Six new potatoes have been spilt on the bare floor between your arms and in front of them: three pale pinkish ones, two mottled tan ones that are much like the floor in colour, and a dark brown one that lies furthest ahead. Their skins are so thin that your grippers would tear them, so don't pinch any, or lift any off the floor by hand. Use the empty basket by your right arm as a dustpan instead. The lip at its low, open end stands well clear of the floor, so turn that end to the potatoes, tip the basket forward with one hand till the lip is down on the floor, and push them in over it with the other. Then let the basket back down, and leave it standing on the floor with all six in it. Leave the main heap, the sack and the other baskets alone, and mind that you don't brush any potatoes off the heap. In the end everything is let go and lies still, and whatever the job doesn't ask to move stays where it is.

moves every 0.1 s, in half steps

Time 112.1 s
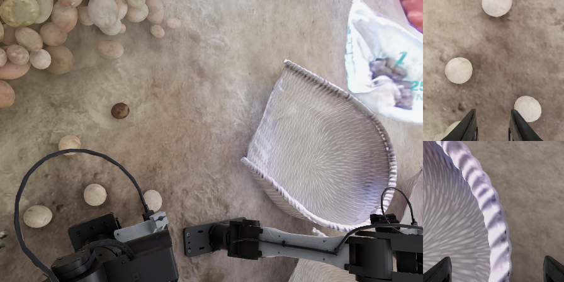C553 R754637227562573528532509406073 L547643234539590518540501408026

R521544510
R519548511498500502500
R517544513
R515544515
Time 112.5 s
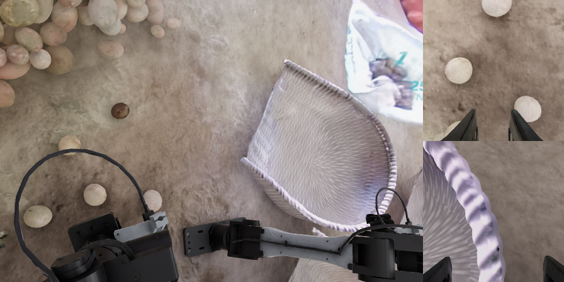C553 R758643227563573528532508406073 L547643234539590517540501408026

R511546515
R503538512
R501534510
R499534510
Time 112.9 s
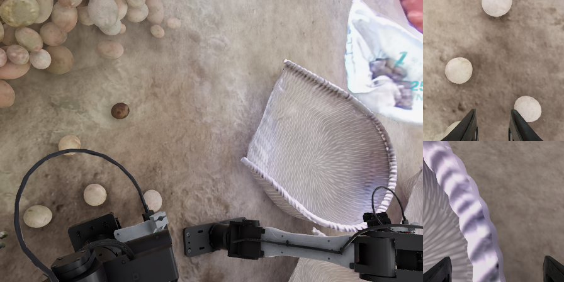C553 R761646227564572528533508406073 L547643234539590518540501408026

R497534512
R495536512500502506500
R495536512500502506500
R495534512500502506500
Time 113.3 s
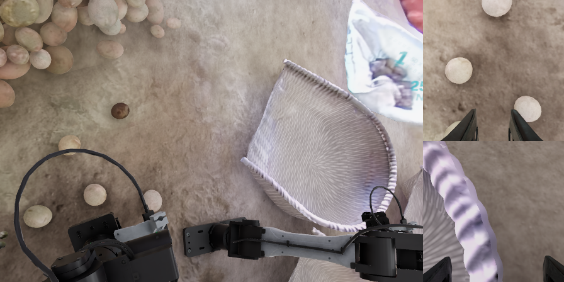C553 R762647228564572528533507406073 L547643234539590517540501408026

R493536512500502506500
R489534511499502508500
R487532509499502508500
R487528509499502508500
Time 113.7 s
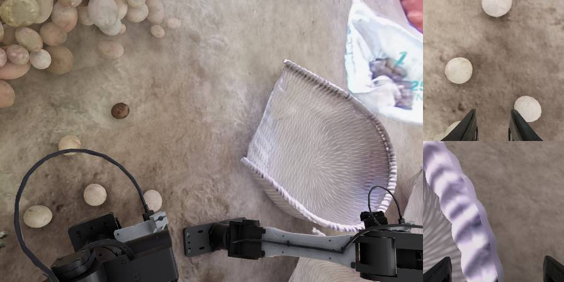C553 R762648228564572528533507406073 L547643234539590518540501408026

R487528509500502506460
R487528509500502506460
R487528509499502508460
R490520501498504506466
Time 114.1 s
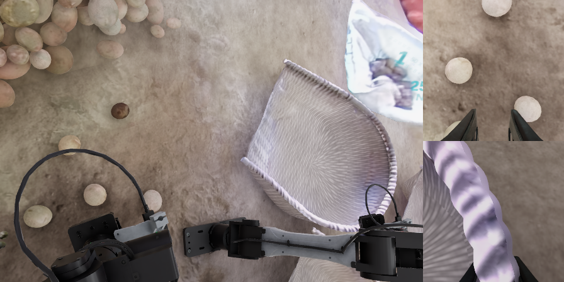C553 R761650230563572530536508407023 L547643234539590517540501408026

R496512496498504504476
R496512494502510506479
R496510494502510506479
R496510494502510506479
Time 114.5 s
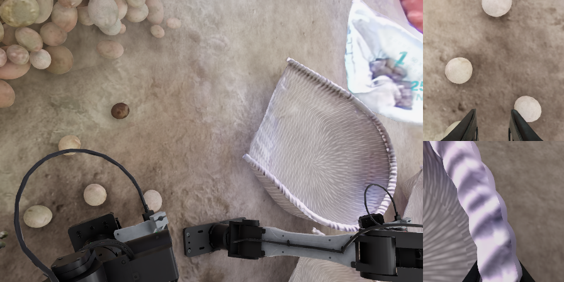C553 R761651230562572530537507407021 L548643234539590518540501408026

R496510494502510506490
R496510494502510506490
R496510494502510506490
R496510494502510506490
R496510494502510506490
R496510494502510506490
R496510494502510506490
R496510494502510506490
R492488499498506500490
R487466507495504492490
R483452521491498489490
R482440535489494487490
R484438557491484487490
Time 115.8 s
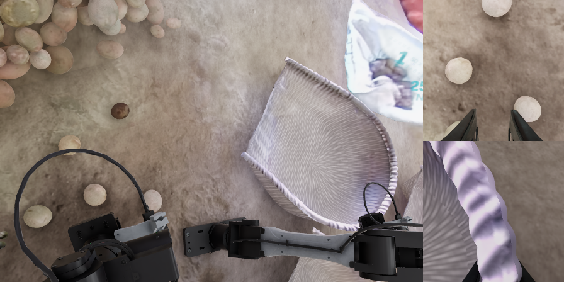C553 R759649231564572528536504407021 L548643234539590518540501408026

R485438577491478487490
R483444595493470487490
R480446611495462490490
R475446623497456490490
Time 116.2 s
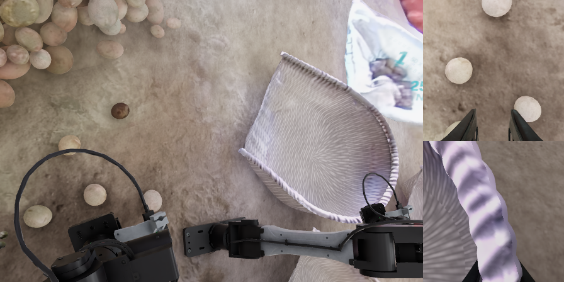C553 R759647238564572527540499408021 L548643234539590518540501408026

R473446632499450490490
R464448636501446490490
R458454639502444494490
R448460641504442496490
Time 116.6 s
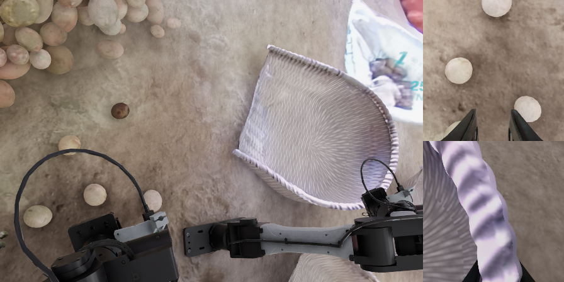C553 R759644251564570532550494414021 L548643234539590518540501408026

R440464644504440498490
R432468646506438500490
R426472647506436502490
R420470643506434500490
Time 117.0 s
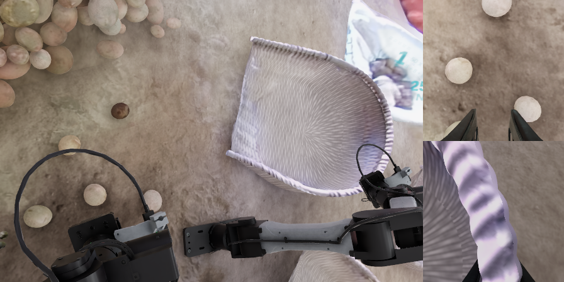C553 R755643266559570540562492422021 L548643234539590518540501408026

R414470640508434501490
R411468632508436501490
R409468626510438503490
R421468601510446503490
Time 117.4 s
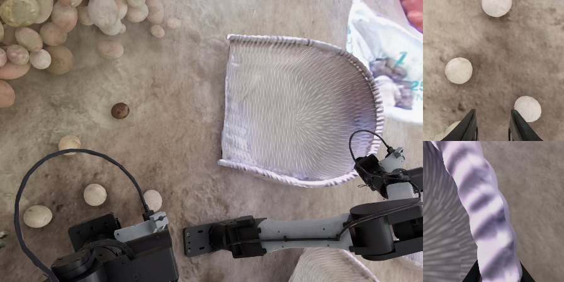C553 R749643279552570549574491433021 L548643234539590518540501408026

R418466590510450503490
R416466580510452505490
R417466574510454505490
R421466565510458505490
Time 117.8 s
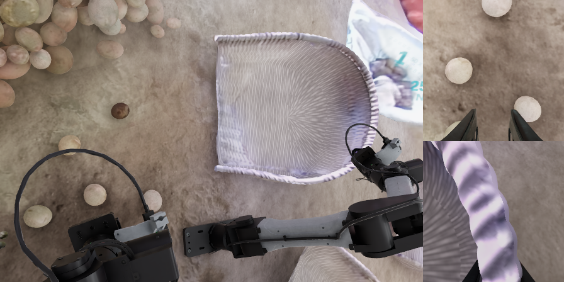C553 R746643286548570553579491440021 L548643234539590518540501408026

R419464563510458505490
R420464559510460505490
R420464557510460505490
R420464557510462505490
